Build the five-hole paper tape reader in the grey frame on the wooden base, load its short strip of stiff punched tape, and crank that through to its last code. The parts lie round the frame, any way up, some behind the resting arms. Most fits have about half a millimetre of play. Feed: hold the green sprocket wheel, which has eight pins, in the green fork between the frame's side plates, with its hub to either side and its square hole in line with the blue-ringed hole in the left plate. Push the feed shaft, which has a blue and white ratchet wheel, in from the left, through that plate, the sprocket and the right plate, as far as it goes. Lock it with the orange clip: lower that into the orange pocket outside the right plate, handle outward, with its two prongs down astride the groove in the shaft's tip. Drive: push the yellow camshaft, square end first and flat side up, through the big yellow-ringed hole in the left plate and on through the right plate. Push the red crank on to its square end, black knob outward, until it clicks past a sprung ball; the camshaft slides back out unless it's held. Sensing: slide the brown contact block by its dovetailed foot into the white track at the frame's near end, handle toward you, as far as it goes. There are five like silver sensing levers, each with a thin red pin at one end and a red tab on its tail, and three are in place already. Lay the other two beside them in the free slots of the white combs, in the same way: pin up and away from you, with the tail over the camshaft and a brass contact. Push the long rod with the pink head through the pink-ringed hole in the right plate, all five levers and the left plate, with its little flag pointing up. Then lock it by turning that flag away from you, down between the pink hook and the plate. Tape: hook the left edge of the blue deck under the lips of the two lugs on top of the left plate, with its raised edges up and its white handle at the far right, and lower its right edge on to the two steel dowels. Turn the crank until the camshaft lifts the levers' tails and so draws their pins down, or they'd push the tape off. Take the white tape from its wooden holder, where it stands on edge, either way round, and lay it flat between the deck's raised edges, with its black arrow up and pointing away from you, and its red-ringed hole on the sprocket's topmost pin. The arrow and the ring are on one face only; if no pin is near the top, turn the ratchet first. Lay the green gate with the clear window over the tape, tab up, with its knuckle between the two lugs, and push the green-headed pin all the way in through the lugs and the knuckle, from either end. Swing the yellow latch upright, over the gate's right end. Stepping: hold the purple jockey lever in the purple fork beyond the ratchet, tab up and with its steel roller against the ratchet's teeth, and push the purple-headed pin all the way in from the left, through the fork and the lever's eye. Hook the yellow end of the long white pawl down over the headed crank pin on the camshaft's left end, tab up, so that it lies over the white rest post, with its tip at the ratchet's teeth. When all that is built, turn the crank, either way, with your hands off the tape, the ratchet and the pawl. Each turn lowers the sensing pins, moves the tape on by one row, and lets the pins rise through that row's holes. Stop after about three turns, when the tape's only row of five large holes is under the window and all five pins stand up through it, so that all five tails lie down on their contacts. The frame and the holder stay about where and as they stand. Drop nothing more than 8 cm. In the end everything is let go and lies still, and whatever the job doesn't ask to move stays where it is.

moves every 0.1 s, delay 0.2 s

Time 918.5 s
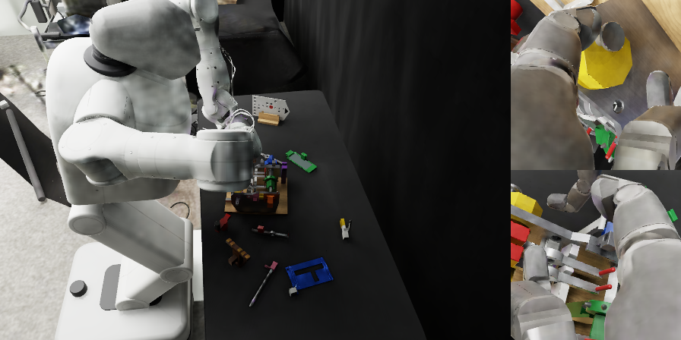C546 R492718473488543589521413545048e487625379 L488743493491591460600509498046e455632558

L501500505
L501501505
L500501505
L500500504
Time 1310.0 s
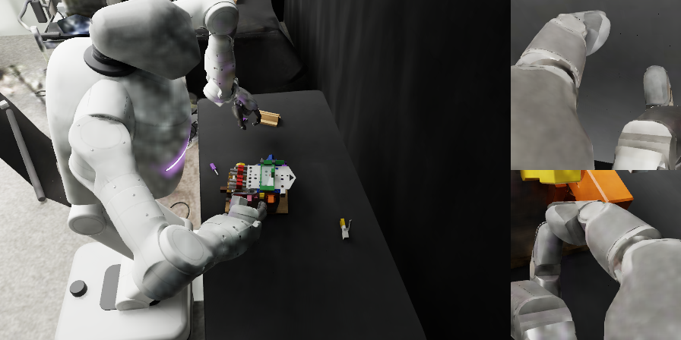C546 R507738439536509593546412490000e462658344 L495745547502599489581505559036e474621529

L496502507501503499500e496502510
L496502507501504499500e495502512
L494502510502505500500
L493503511502505500500
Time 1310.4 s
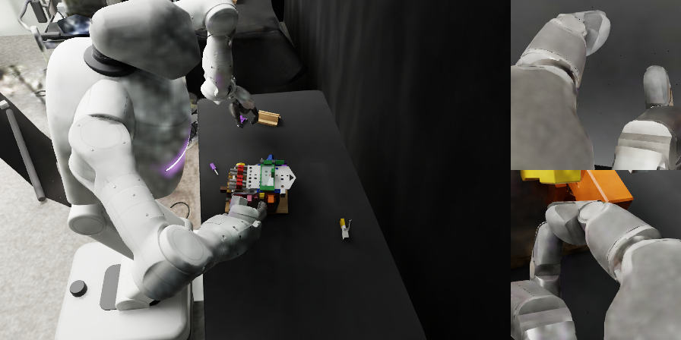C546 R507738439536509593546412490000e462658344 L492747551502600491585503553036e473623532

L494503511501506499500
L493503511501506500500
L493503511502506500500
L496501506501504499500e493500513
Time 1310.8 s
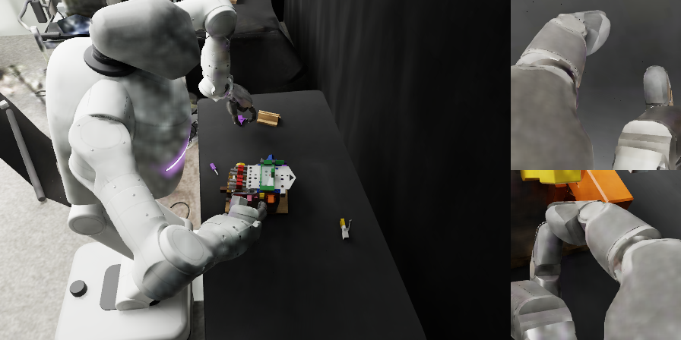C546 R507738439536509593546412490000e462658344 L489748556502600494589501546036e472625535

L495502506501504500500e492499516
L495502511501505500500
L493503512501505500500
L493503511501505500500
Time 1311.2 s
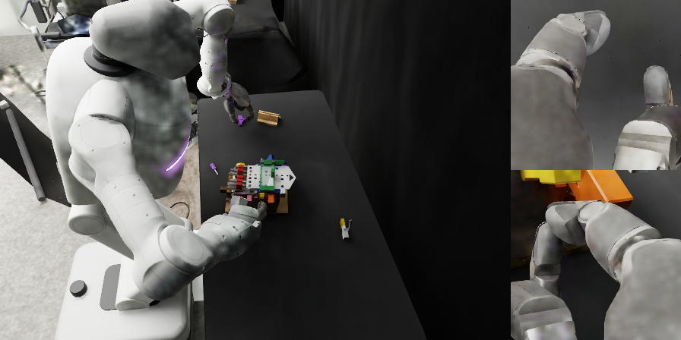C546 R507738439536509593546412490000e462658344 L487749560502600496592500540036e469626541

L494502510501505499500e485499522
L495502509501505499500e487500518
L496501509501503500500
L496501507501503500500
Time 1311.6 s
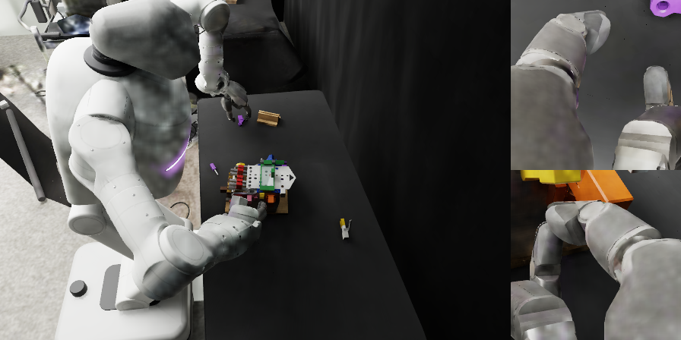C546 R507738439536509593546412490000e462658344 L484750564502600497595499532036e465627547

L495502506500504500500
L496502506500503500500
L497501505501503500500
L497501504501503500500
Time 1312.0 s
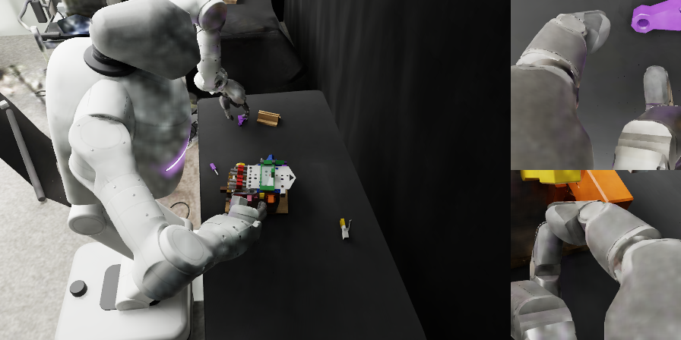C546 R507738439536509593546412490000e462658344 L482751568501600498596499528036e462628550

L497501504500503500500
L498501504e491499510
L498501503500502500500e490498511
L498500504
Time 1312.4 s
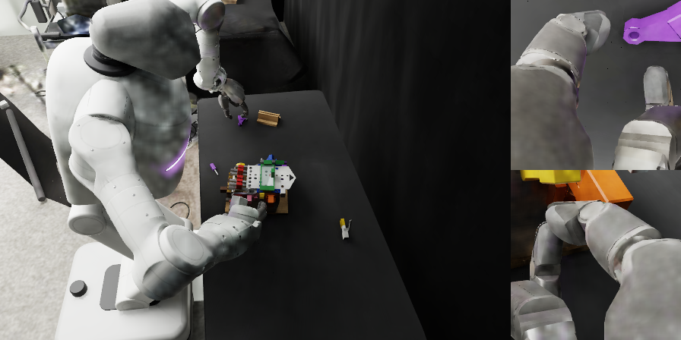C546 R507738439536509593546412490000e462658344 L481752569501600499597500524036e460628552

L498500503500502500500
L498501502
L498501502e490498510
L499500502500502500500e487497512
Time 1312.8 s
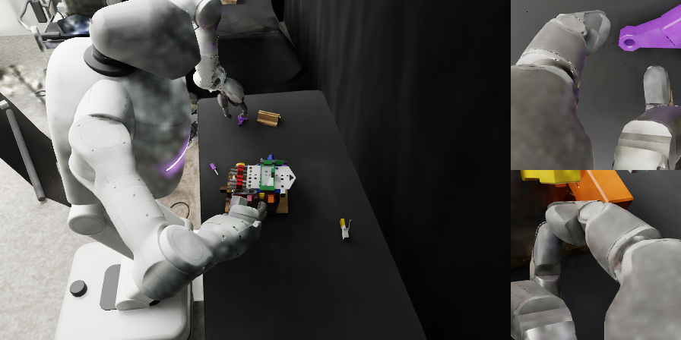C546 R507738439536509593546412490000e462658344 L480752571501600499597500522036e457628556

L499500504
L499500503501502500500
L498500503
L498501502e486499511
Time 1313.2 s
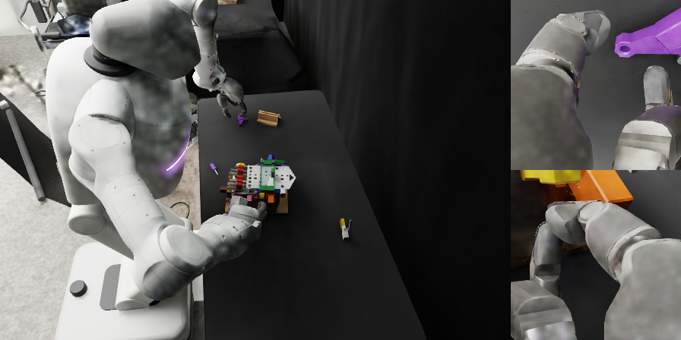C546 R507738439536509593546412490000e462658344 L479752572500600500598500520036e454628559

L498501502500502500500e483499514
L499500504
hold
hold
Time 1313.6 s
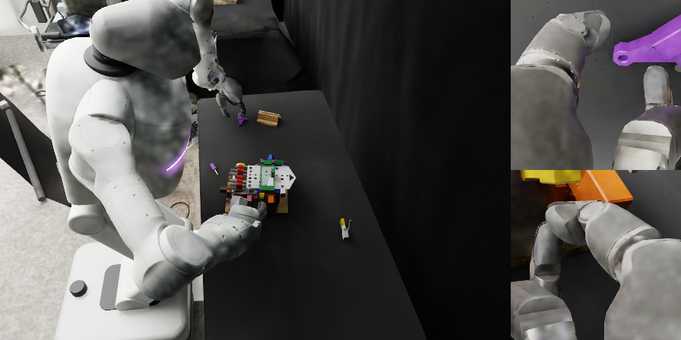C546 R507738439536509593546412490000e462658344 L479752573501600500598499518036e451628561

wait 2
R499499502
R499498503501501500500
R500498502
R500498502
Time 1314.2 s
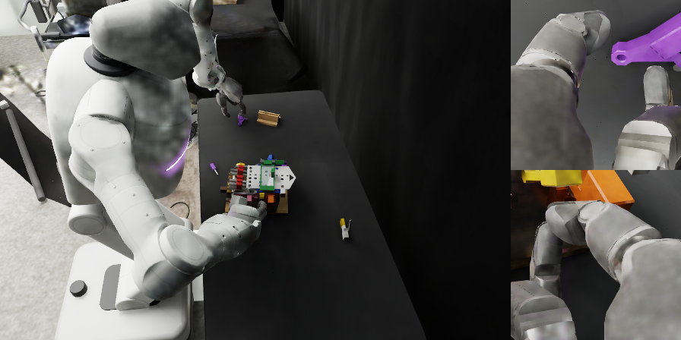C546 R507738440537508593546412490000e462658344 L479752573501600500598499518036e451628561

R500498502
R500497501
R500496501
R500497501
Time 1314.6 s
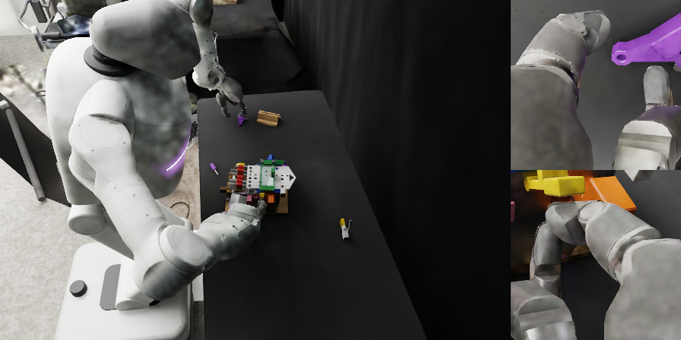C546 R507737441537508593546412489000e462658344 L479752573501600500598499518036e451628561

R500497501
R500496501
R501496501
R501497501
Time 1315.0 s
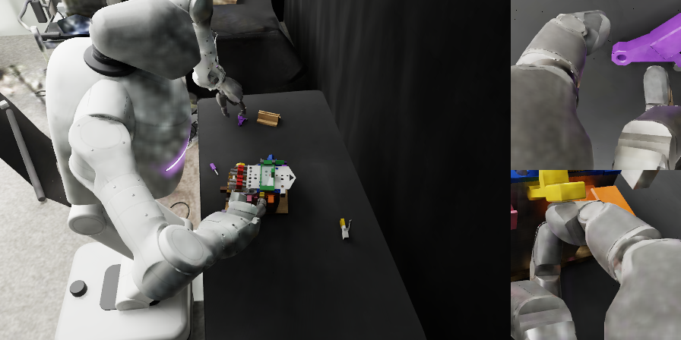C546 R507736441537508593546412489000e462658344 L479752573501600500598499518036e451628561

R500497502
R500497502
R501497502
R501497502
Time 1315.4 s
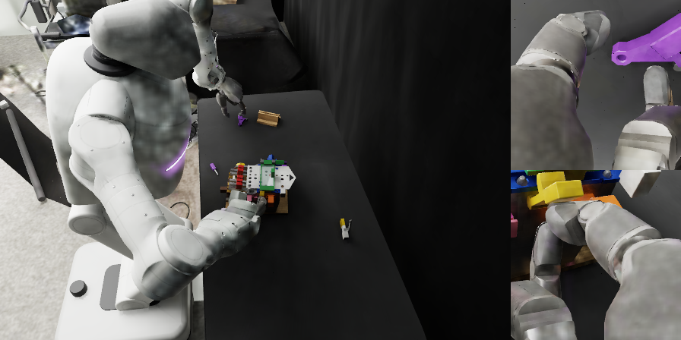C546 R507735442537508593546412489000e462657343 L479752573501600500598499518036e451628561

R500497502
R500496502
R500497502
R500497503
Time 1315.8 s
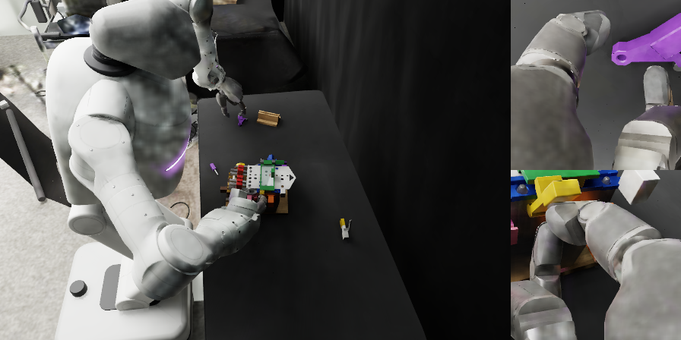C546 R507733443537508593546412489000e462657344 L479752573501600500598499518036e451628561

R501497503
R501498503
R500498503
R500497503
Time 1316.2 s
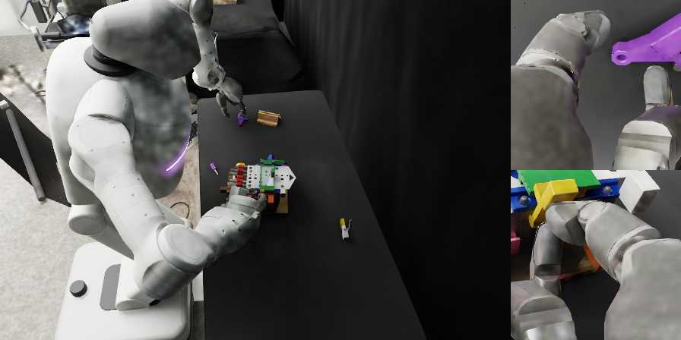C546 R507733444537508593546412489000e462657344 L479752573501600500598499518036e451628561

R500498502
R500498503
R500498503
R500499502
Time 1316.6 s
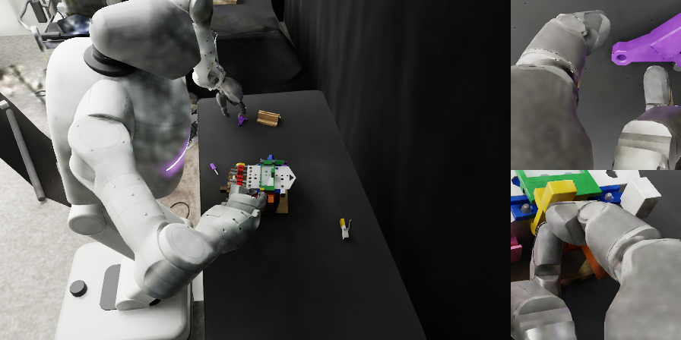C546 R507732445537508592546412489000e463657344 L479752573501600500598499518037e451628561

R501499502
R501498503
R500498503
R500499503
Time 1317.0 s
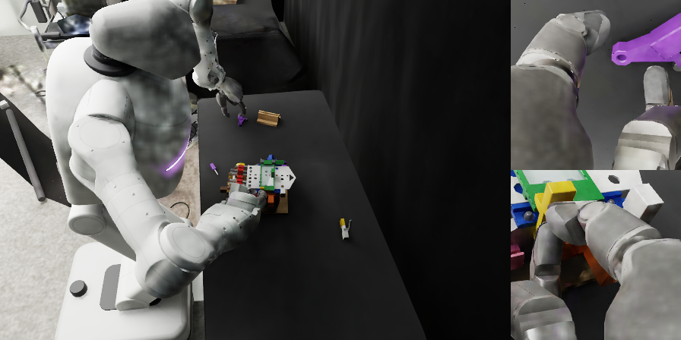C546 R507731446537508593546412489000e463657344 L479752573501600500598499518037e451628561

R500499503
R500500500
hold
hold
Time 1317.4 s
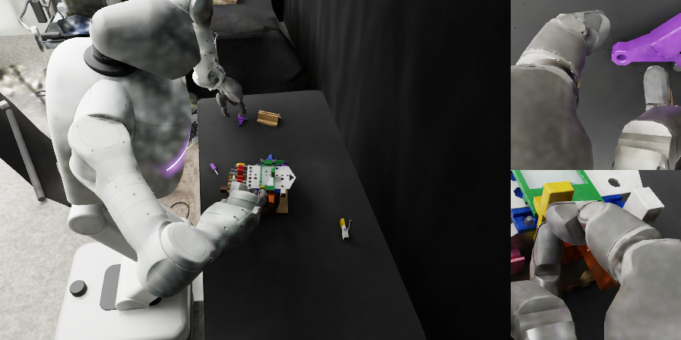C546 R507731446537508592546412489000e463657345 L479752573501600500598499518037e451628562

hold
L503501497498500500500
L505503494497500500500
L505504494497500500500
L505503495497500500500e487504509
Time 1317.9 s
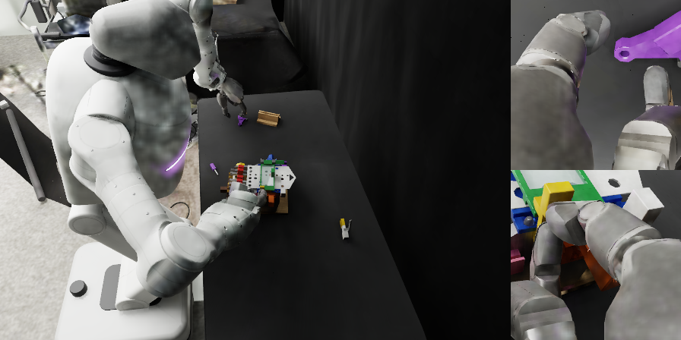C546 R507731446537508592546412489000e463657345 L480753572501600498598500517037e449629562

L504503496497499499500e485503511
L502502498
L501502497
L503502497
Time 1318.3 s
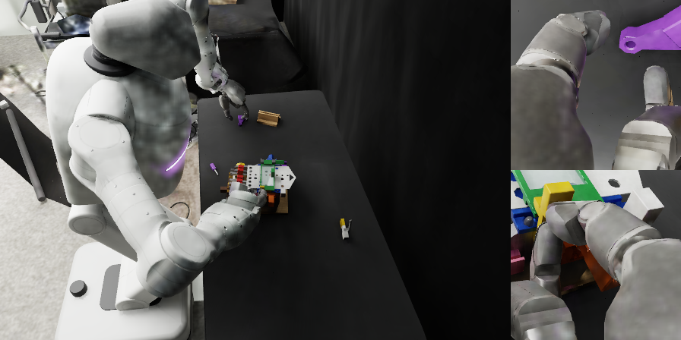C546 R507731446537508592546412489000e463657345 L482754570501600494598500518037e446630565

L503503497500500499500e493503505
L503503498501500499500e491504506
L501503500502499499500
L502502498
